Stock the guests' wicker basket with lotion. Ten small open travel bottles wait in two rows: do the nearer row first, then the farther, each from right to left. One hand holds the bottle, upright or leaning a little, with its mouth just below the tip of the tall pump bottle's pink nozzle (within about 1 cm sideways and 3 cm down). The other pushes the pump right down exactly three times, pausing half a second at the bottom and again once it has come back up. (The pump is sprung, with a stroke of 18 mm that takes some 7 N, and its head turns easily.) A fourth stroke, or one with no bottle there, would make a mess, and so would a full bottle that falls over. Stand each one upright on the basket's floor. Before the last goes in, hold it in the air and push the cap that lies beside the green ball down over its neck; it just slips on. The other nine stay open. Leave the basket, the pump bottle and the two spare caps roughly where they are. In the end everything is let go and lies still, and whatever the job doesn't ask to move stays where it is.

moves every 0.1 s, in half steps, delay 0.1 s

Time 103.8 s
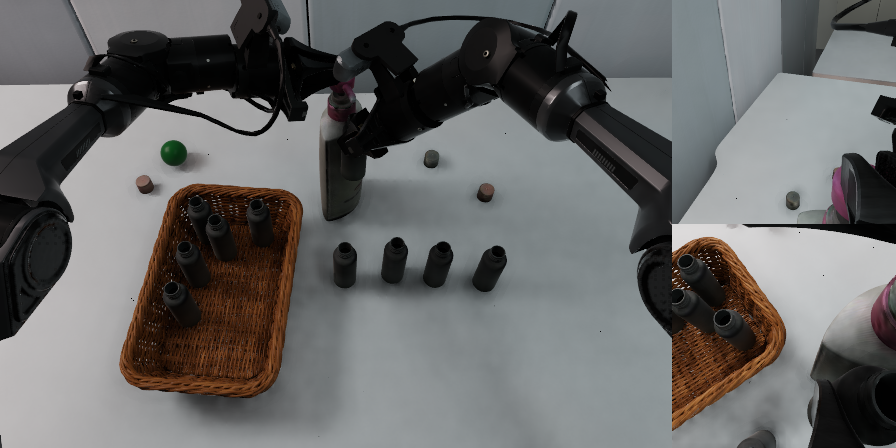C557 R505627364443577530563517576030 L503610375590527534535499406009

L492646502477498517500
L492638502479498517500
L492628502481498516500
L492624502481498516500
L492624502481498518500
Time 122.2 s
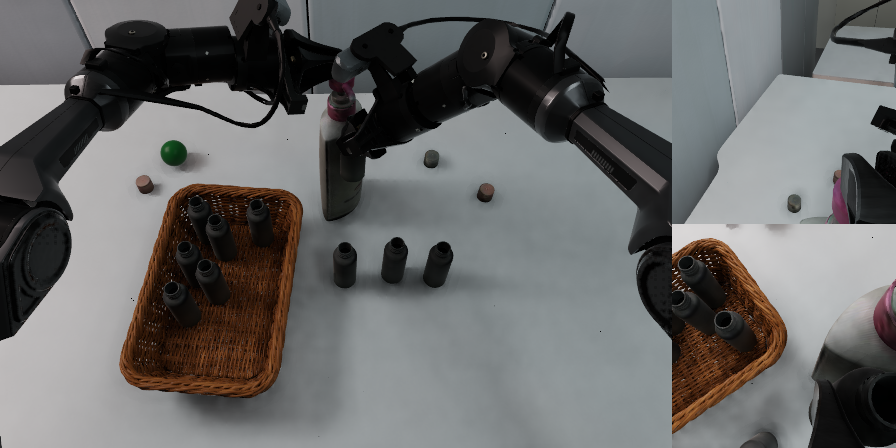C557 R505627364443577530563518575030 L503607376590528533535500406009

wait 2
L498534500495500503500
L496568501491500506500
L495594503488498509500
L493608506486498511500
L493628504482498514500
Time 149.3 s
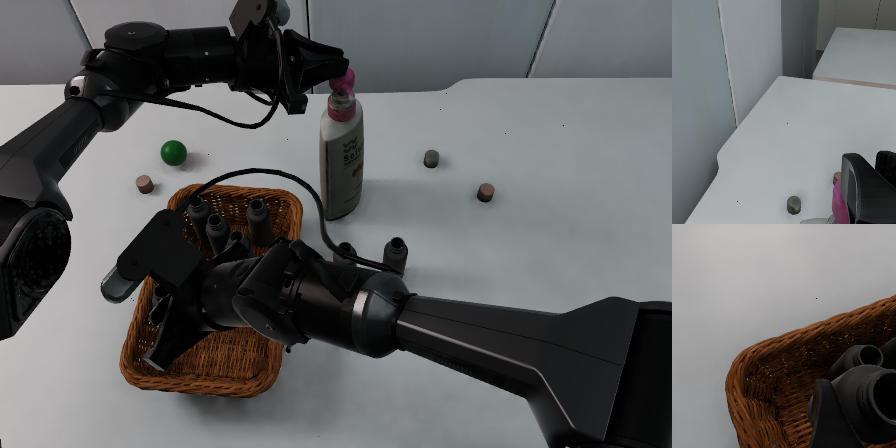C557 R451639311437572529544502590030 L503606376590527534535500406009

R477592499
R493588504
R498574502
R500564502
R502544502
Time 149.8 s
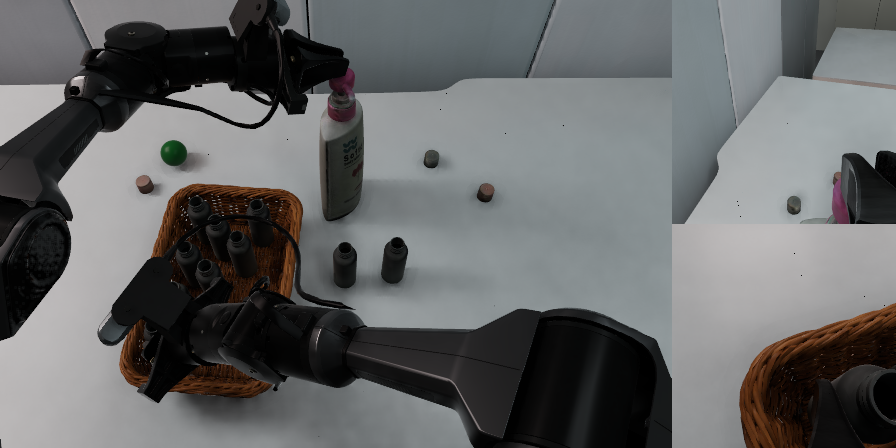C557 R448655310436571529543501590030 L503606376590527534535500406009

R502528502
R502516502
R502512502
R504514501
R502514502
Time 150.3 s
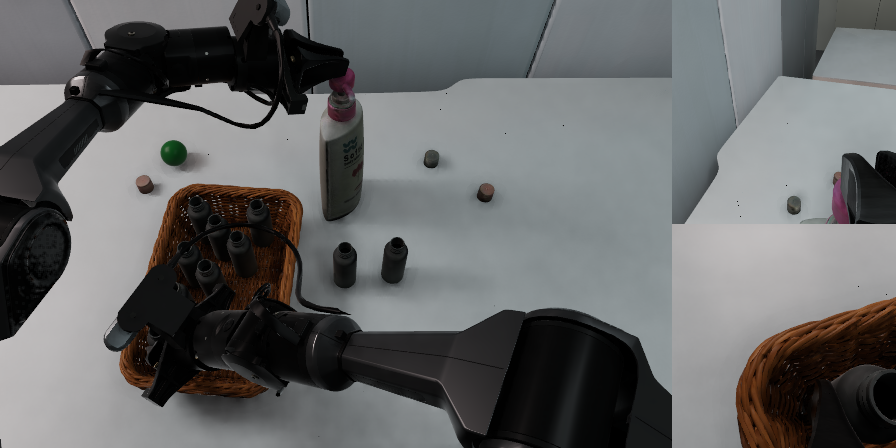C557 R448656310435570529543502590030 L503606376590527534535500406009

R504512501
R504510501
R502504502
hold
hold
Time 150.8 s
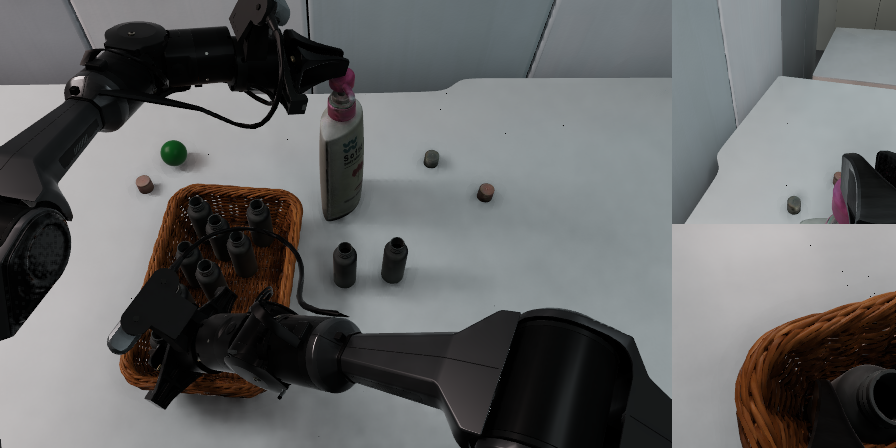C557 R448658310436571529543502591030 L503606376590527534535500406009

hold
R500500502500500500514
R500500502500500500511
R500500500500500500506
hold
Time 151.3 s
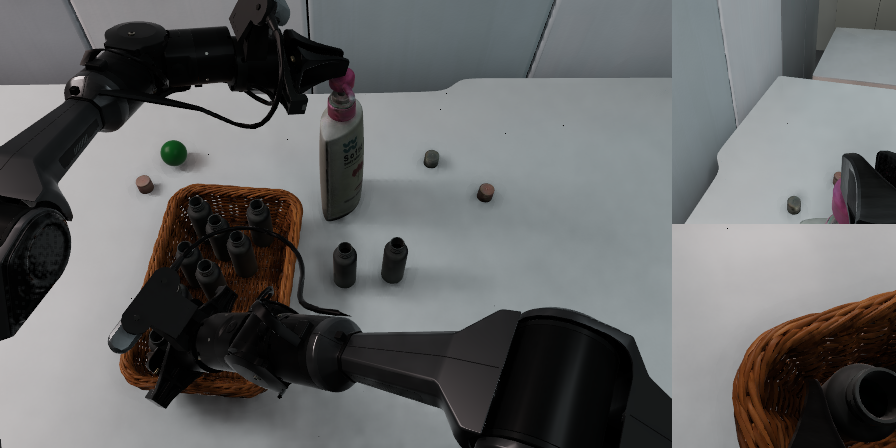C557 R448658310436571529543501590041 L503606376590527534535500406009

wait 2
R504472497
R509446496
R535418493
R558400492502502500500
R601430513502512498500
R633466537500520498500
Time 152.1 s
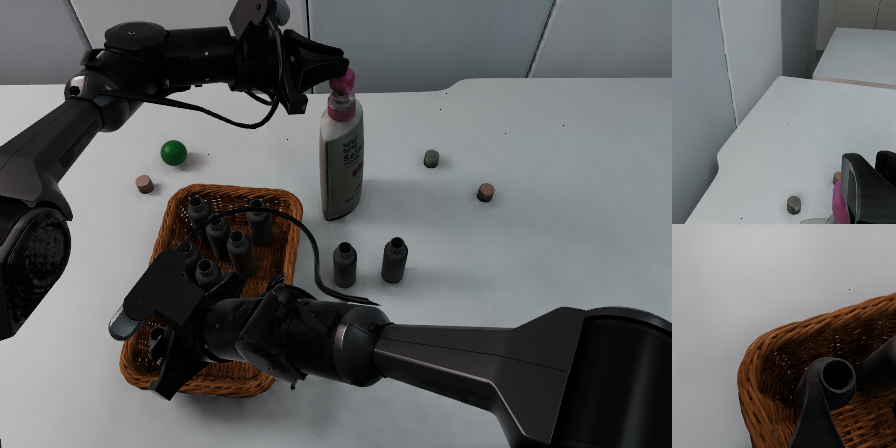C557 R456644310435570531544501590041 L503606376590527534535500406009

R653496556499526496500
R655506565502530498500
R651502566502532502500
R649500565502534502500
R649500565502536502500
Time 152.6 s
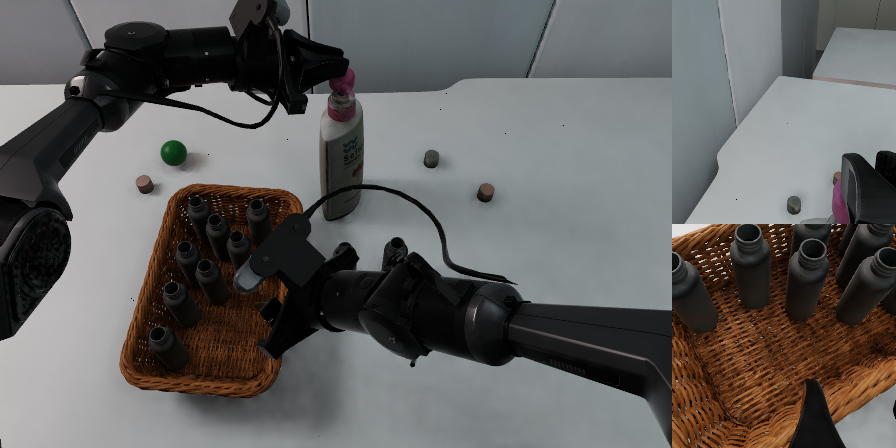C557 R489646323446572544563501578041 L503606376590527534535500406009

R649500565502538502500
R642500562502538502500
R635500557502536502500
R604498546502528502500
R578498532502520500500
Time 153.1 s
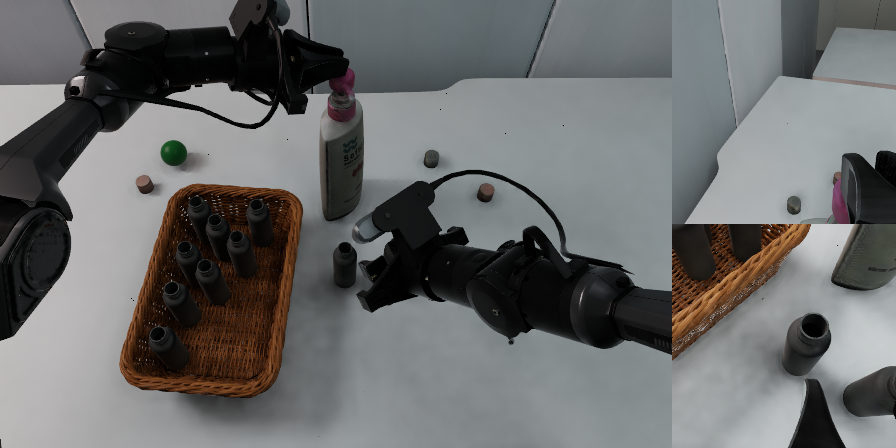C557 R519647336460572557582501558041 L503607376590527534535500406009

R541494518502510500500
R518494506
R504494499
R502494498
R502494498
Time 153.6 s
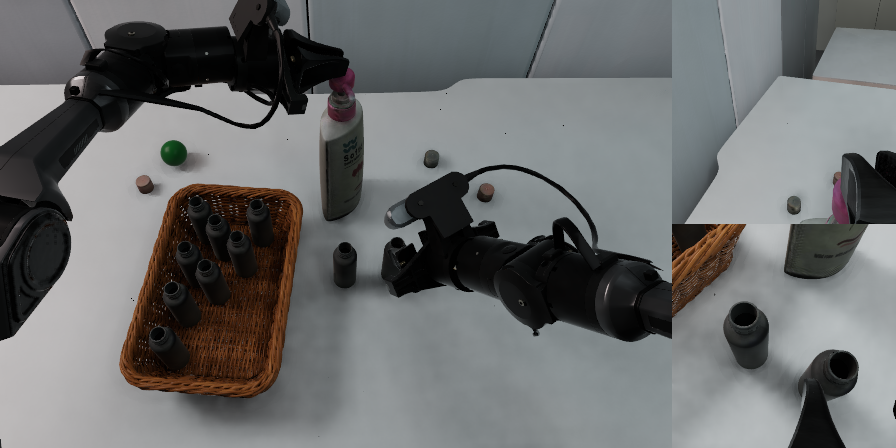C557 R523647338462572559584500554041 L503607376590527534535500406009

R502494500
R500494500
hold
hold
hold
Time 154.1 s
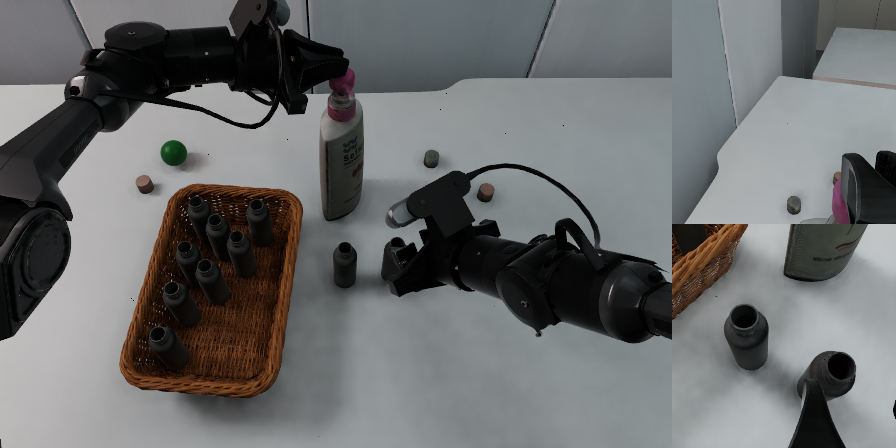C557 R524646338462571559584500554041 L503607376590527534535500406009

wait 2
R491522514
R483544528
R478560533
R480564533
R485556526
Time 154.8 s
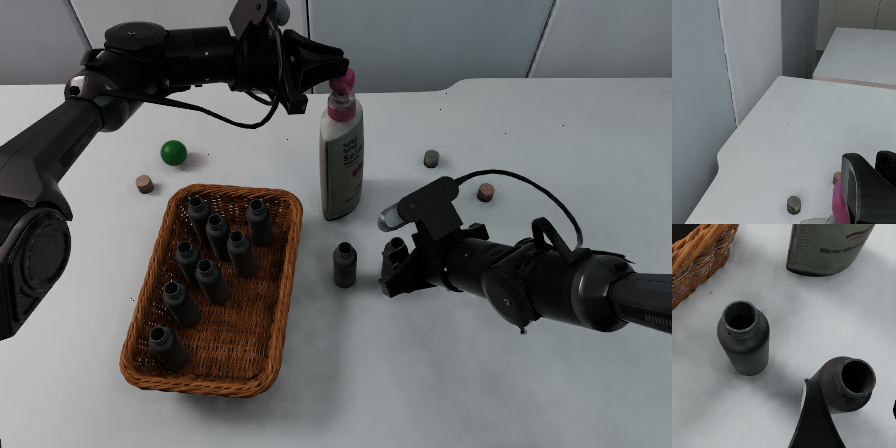C557 R521655341462572558584500554041 L503607376590527534535500406009

R490548519504502501500
R494528511
R495514507
R498508502
R498510500
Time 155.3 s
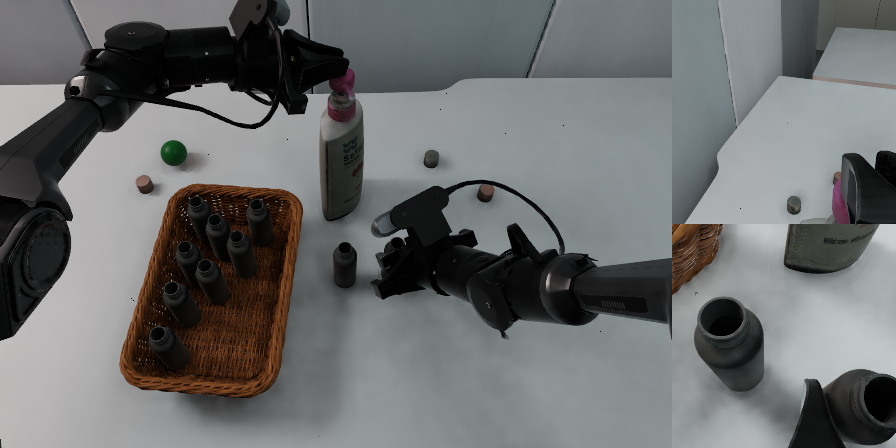C557 R520659344462570561585500553041 L503607376590527534535500406009

R500512498
R500512498
R500508500
R500504500
hold
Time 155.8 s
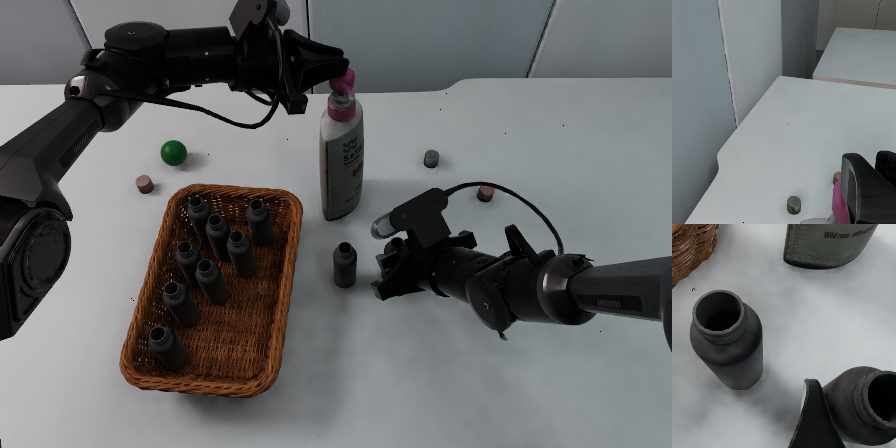C557 R521661344463571560585500553041 L503607376590527534535500406009

hold
hold
R498500500500500500482
R498500500500500500482
R498500500500500500491
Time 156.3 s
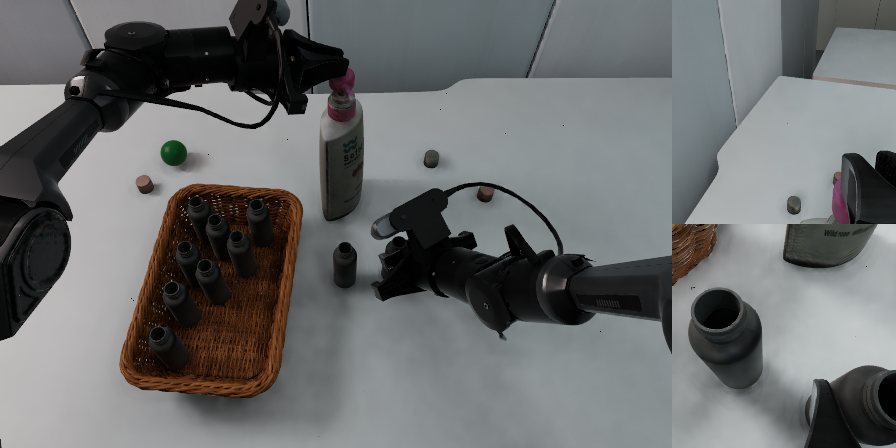C557 R521661344463571560585500553031 L503607376590527534535500406009

R498500500500500500492
R498500500500498500492
R498500500500498500493
R496472503495504503490
R495444507491508506490
R481418526486510509490
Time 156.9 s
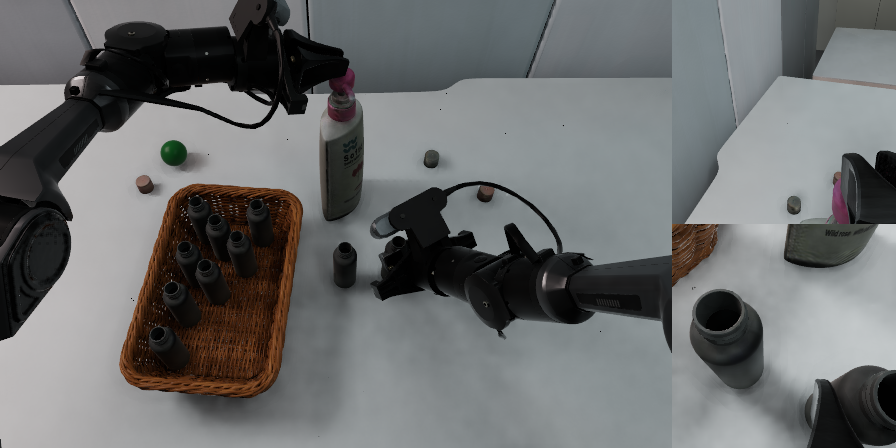C557 R520659344463572559585502552030 L503607376590527534535500406009

R466402544484510512490
R467410548486498509490
R475438528489490506490
R475444526489478506490
R470438533487462505490
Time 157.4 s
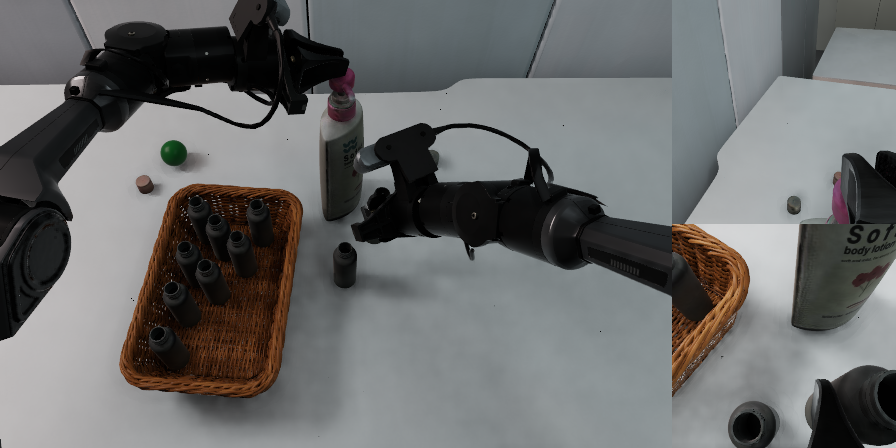C557 R513644352458574552585511552030 L503607376590527534535500406009

R464428542486444503490
R465428538488448502490
R468434531490456502490
R476448523492474500490
R482456520494486499490
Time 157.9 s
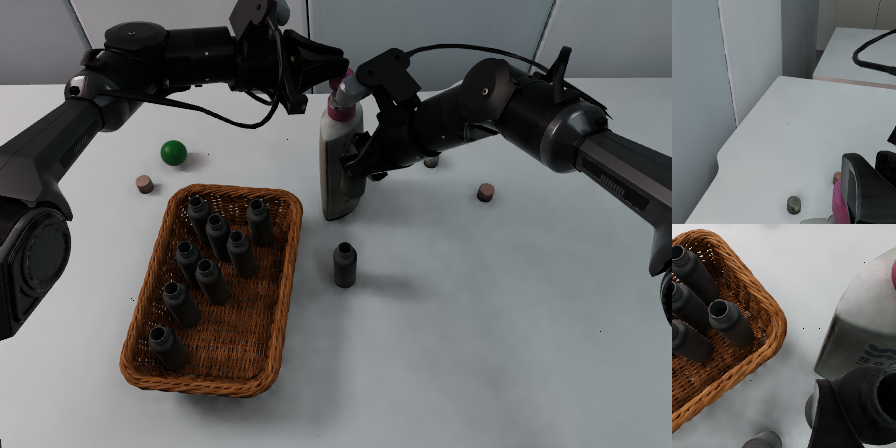C557 R505630363443575532565517574030 L503607376590527534535500406009

R494474509496494499490
R502488502
R505498497
R508500498
R508498498
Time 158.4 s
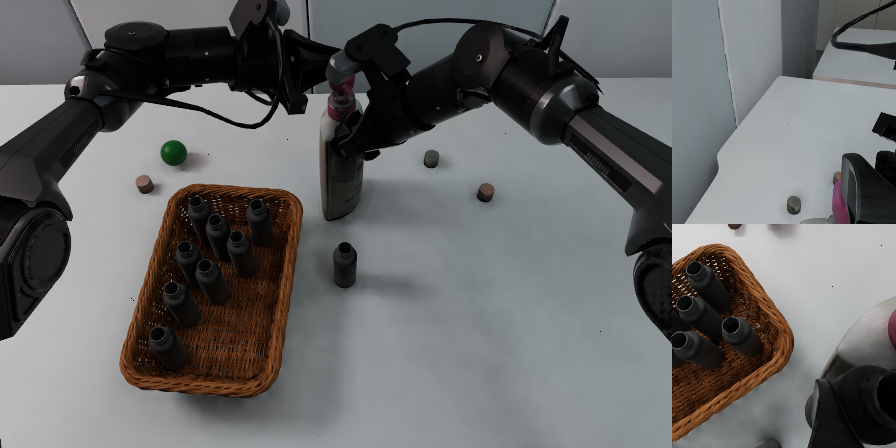C557 R503627364442576530562518576030 L503607376590527534535500406009

R508496498
R506496499
R504494501
R502494502
R502494500
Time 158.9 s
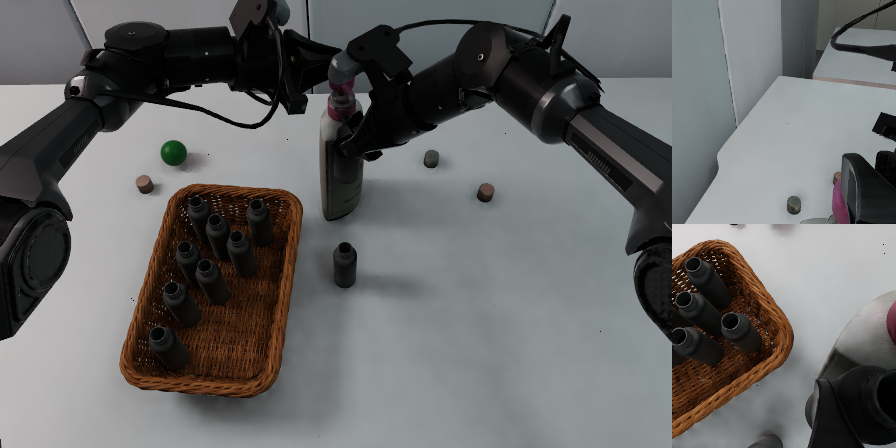C557 R504627364442576529563519576030 L503607376590527534535500406009

hold
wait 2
R502498500 L498534500495500505500
R504498501 L496568503491500508500
R504500501 L495594503488500511500
R504500499 L495608503486498511500
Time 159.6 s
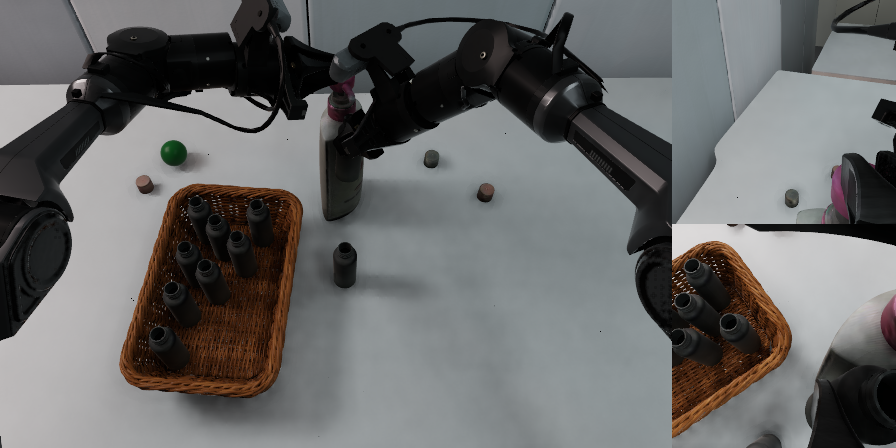C557 R504627364442576530563518575030 L503609375590528533535499406009

L493626504482498512500
L491646504479498517500
L491644504479498517500
L490636502481498516500
L490626502483498516500
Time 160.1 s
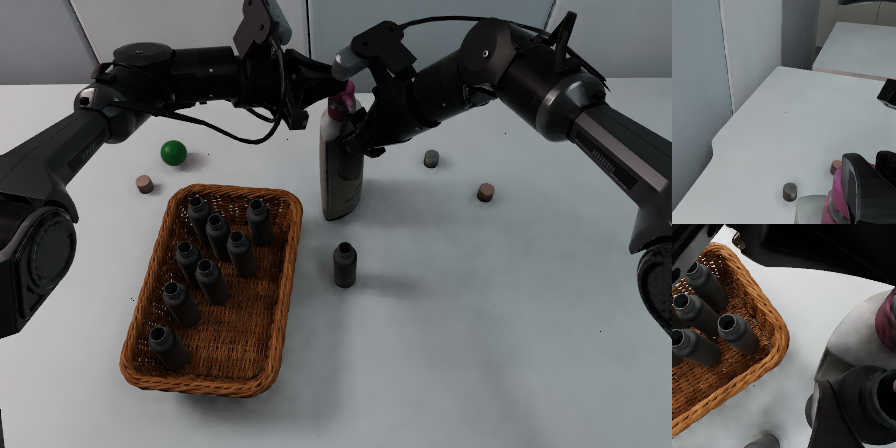C557 R505626364442576530563518575030 L503613376590528533536497407009

L490622502483498516500
L490622502481498518500
L490622502481500518500
L490622502481500518500
L490624500481498518500
L494576501488500513500
L496526501496500509500
L500482500501502504500
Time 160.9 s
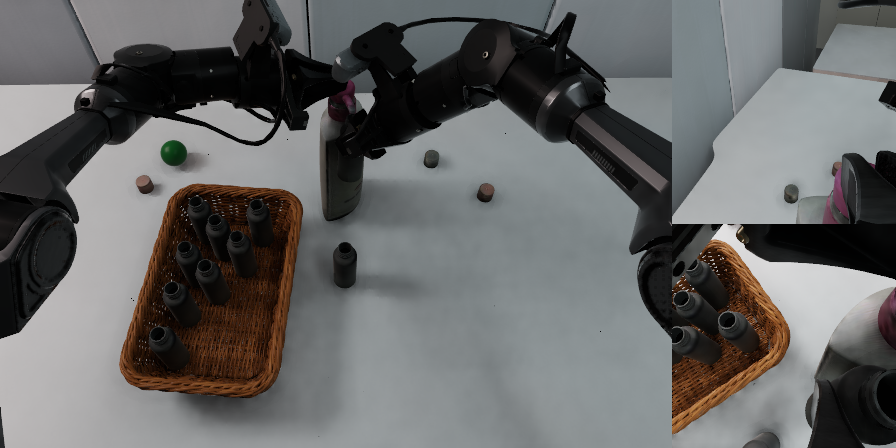C557 R505627364443576529563518576030 L503613376590528534536497407009

L502440500508502498500
L502454500506502499500
L500486502
hold
hold
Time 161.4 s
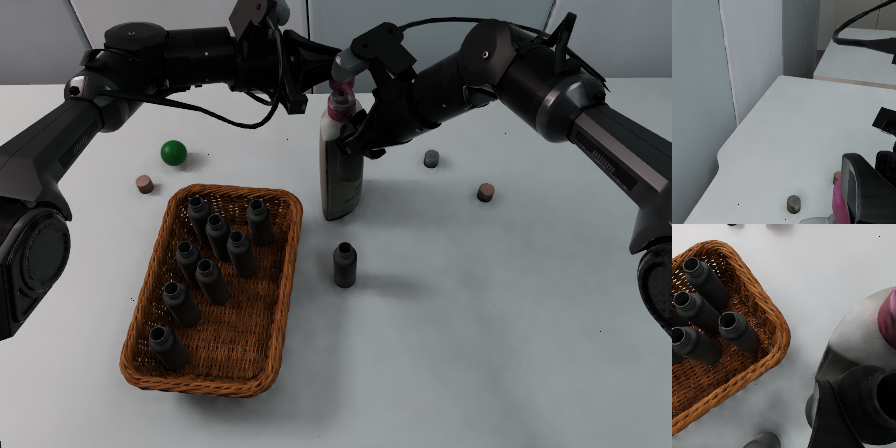C557 R505627364442576529563518575030 L503607376590527534535500406009

hold
hold
L498534502497500505500
L496572503491500508500
L495598503488498511500
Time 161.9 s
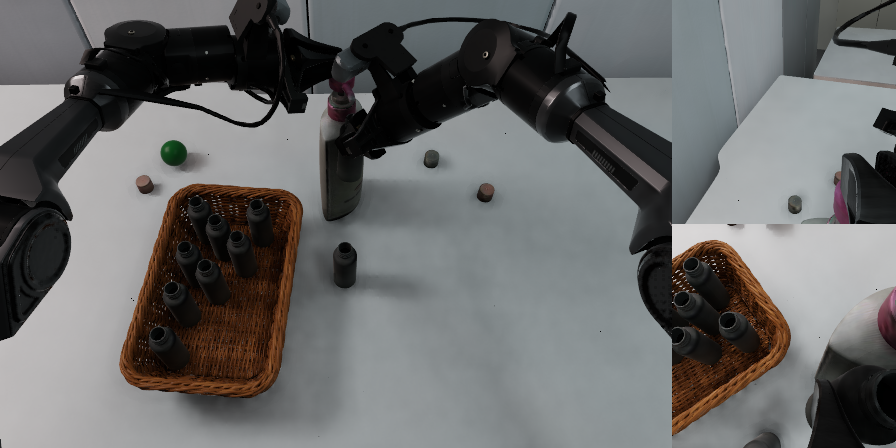C557 R505627364442576529563518575030 L503609376590528534535499406009

L492612502484498512500
L492626500482498514500
L490644500481498516500
L490644500481498516500
L490636500481500518500
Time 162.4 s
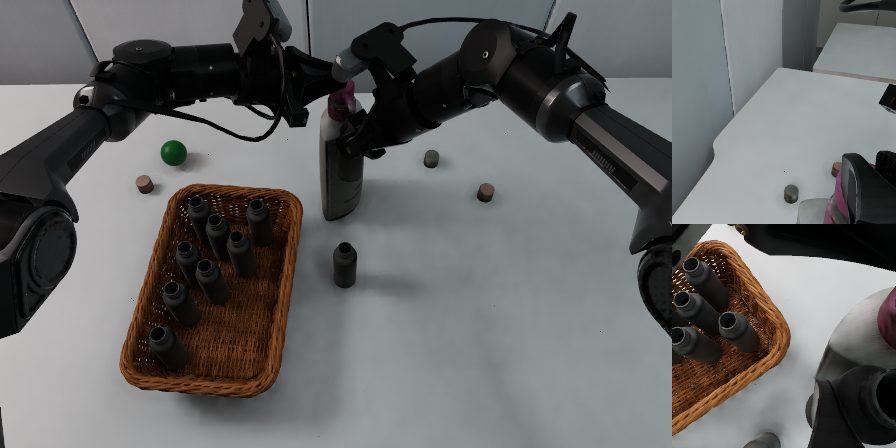C557 R505627364442576529563518575030 L503613376590528533536497407009

L489626498481500518500
L489626498481498518500
L489626498481498518500
L489626498481498518500
L490622500483498518500
L490622500483498518500
L492572500491500514500
L496522499498500509500
L498482498501500504500
L502440498508502500500
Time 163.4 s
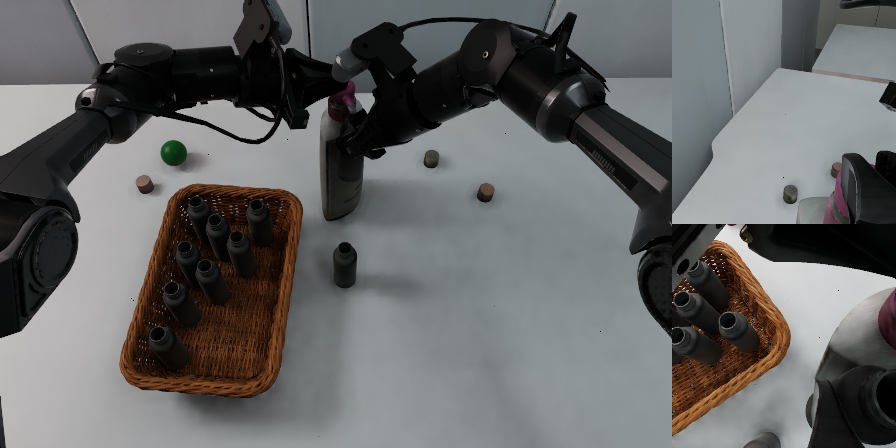C557 R505627364442576529563518575030 L503612376590528533535497407009

L500452498508502500500
L500484498
hold
hold
hold
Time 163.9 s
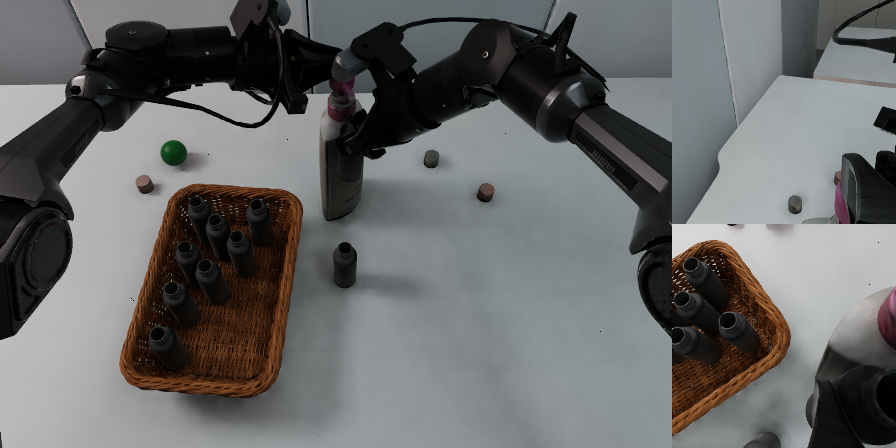C557 R505627364442576529563518575030 L503607376590527534535500406009

hold
L496532501495498503500
L494566501489498506500
L494594501488498509500
L492608502486498511500
L492626502482498514500
L490644502479498517500
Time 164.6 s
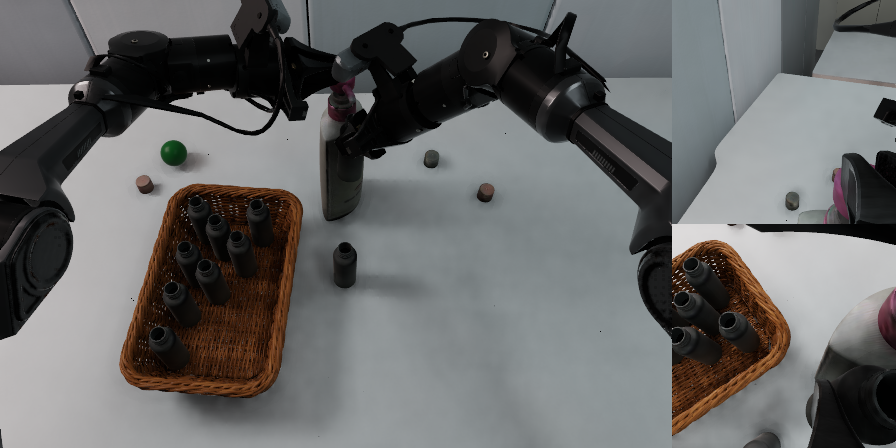C557 R505627364442576529563518575030 L503610376590527534535499406009

L490644502479498517500
L490638500479498517500
L490626500481498516500
L490624500481498518500
L490622500483498518500
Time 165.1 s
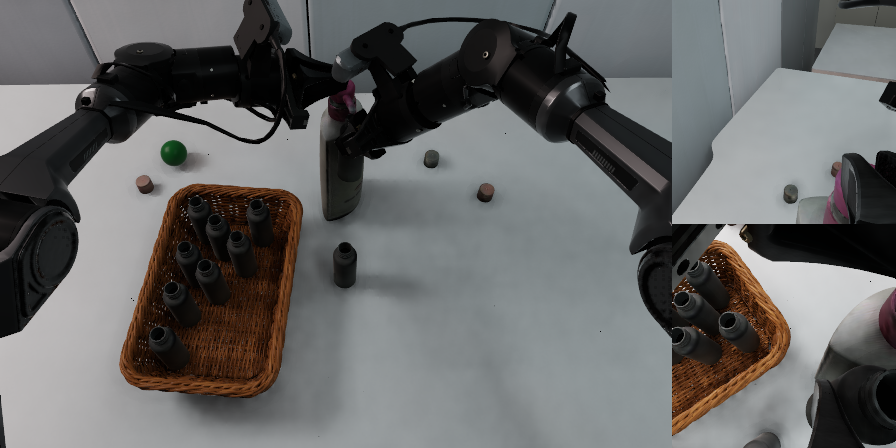C557 R505627364442576529563518575030 L503613376590528533535497406009

L490624500483498518500
L490624500483498518500
L490622500483498518500
L492572500488498513500
L496522499495500507500
L498482498501500504500
L500440500508502500500
L500452500506502501500
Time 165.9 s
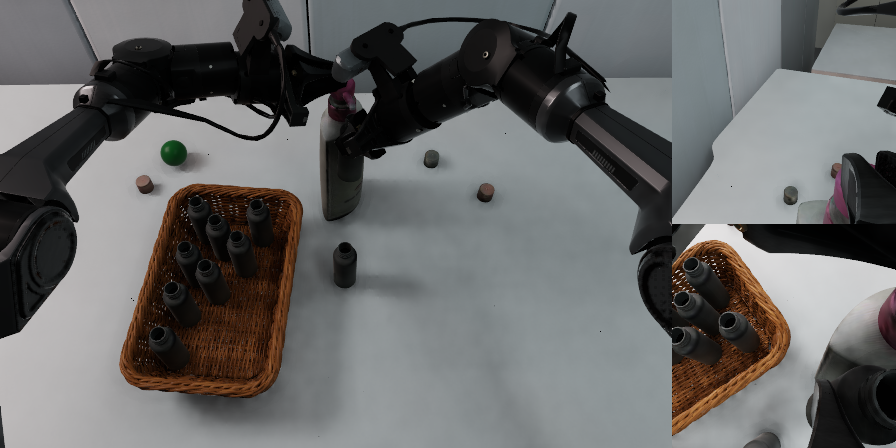C557 R505627364442576529563518575030 L503608376590527533535499406009

L500486500
hold
hold
hold
hold
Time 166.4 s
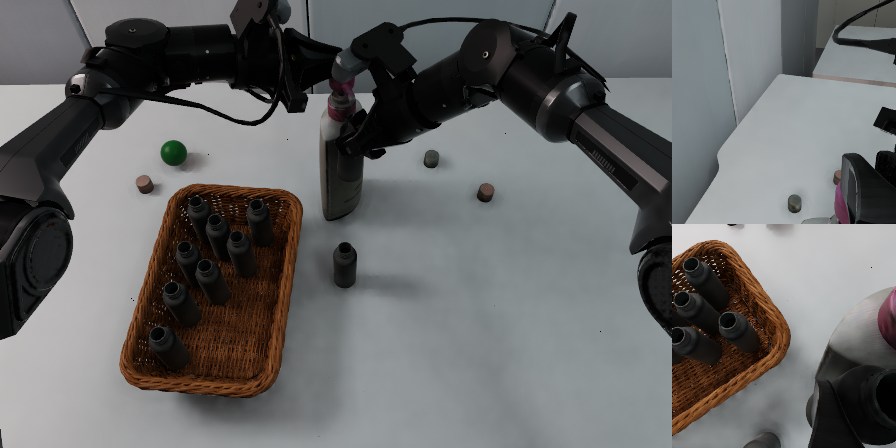C557 R505627364442576529563518575030 L503606376590528533535500406009

R508504478
R513508456502502500490
R494516426508506498490
R470518408514512499490
R427522397518510498490
R403524398520508500490
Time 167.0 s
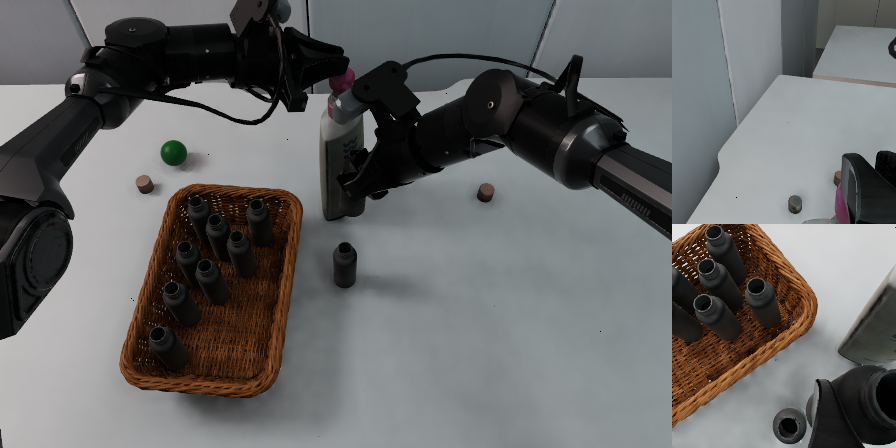C557 R502630347445576534566515574030 L503606376590528533535500406009

R382524415524500499490
R371524429524492499490
R370530454522488499490
R376546473520486500490
R410570490515490501490
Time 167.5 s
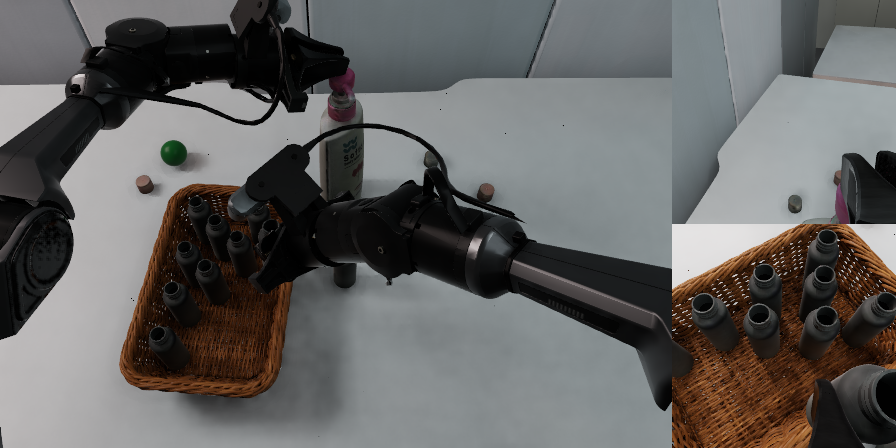C557 R477638331445573540561503579030 L503606376590528533535500406009

R443586502511494504490
R471582506507498503490
R485576505
R490564502
R490556502
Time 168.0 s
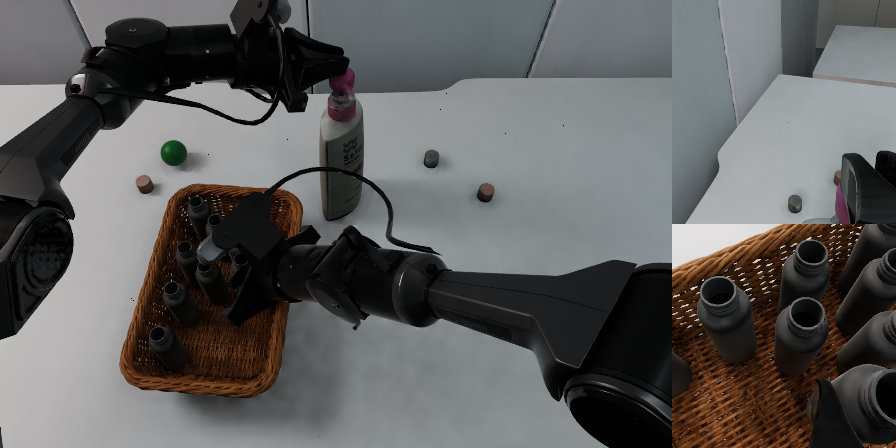C557 R471653331444572542560500580030 L503606376590528533535500406009

R492536500
R492520500
R492508500
R492506500
R494506499
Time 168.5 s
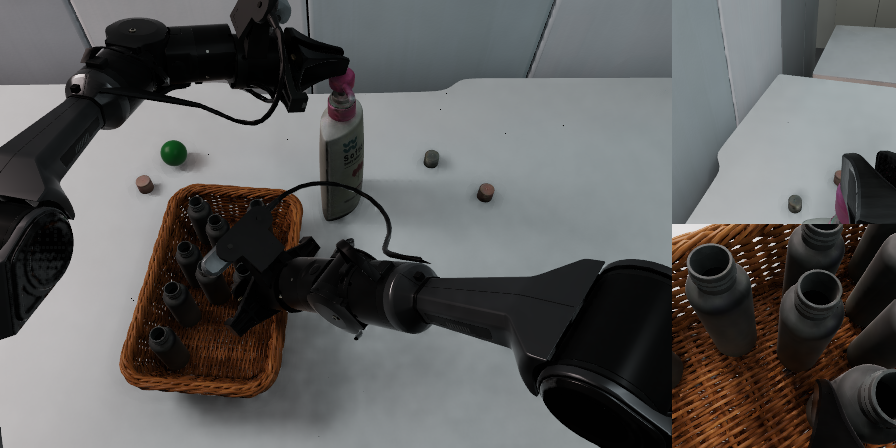C557 R471657331444571542560500580030 L503606376590528533535500406009

R494506499
R496506499
R498504500
hold
hold
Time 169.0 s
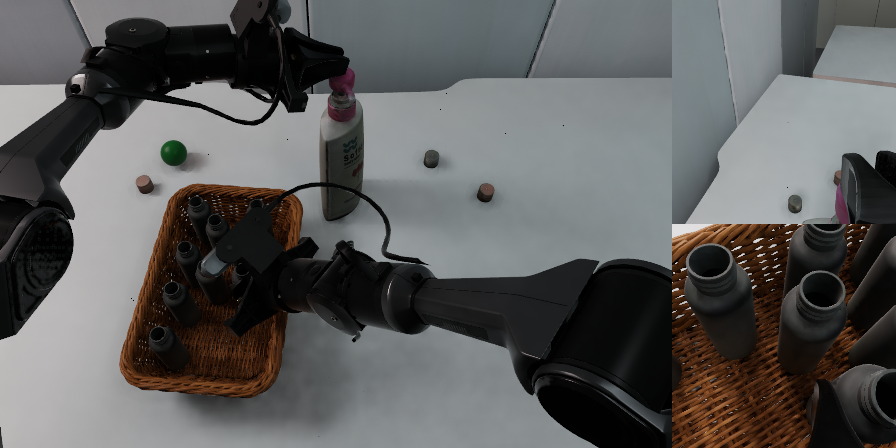C557 R470658331443571542559500580030 L503606376590528533535500406009

hold
hold
R500500500500500500514
R500500500500500500511
R500500500500500500506
